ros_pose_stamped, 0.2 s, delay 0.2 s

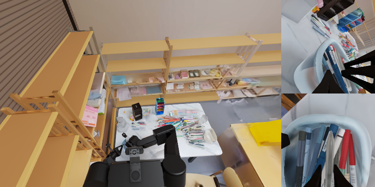R 303 61 126, 22 26 -94, 75 -67 -1, 17. L 288 135 127, 76 -57 -32, -11 -59 80, 0. Camera -125 -39 1252, 67 -2 -74, -7 -100 -3
right_pose: {position: {x: 0.3026, y: 0.0610, z: 0.1264}, orientation: {x: -0.899, y: -0.401, z: -0.157, w: 0.074}}
right_gripper: {position: 0.0175}
left_pose: {position: {x: 0.2881, y: 0.1350, z: 0.1266}, orientation: {x: 0.798, y: 0.145, z: 0.396, w: 0.431}}
left_gripper: {position: 0.0000}

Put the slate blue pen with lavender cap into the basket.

right_pose: {position: {x: 0.3628, y: 0.0169, z: 0.1495}, orientation: {x: -0.863, y: -0.467, z: -0.170, w: 0.091}}
right_gripper: {position: 0.0214}
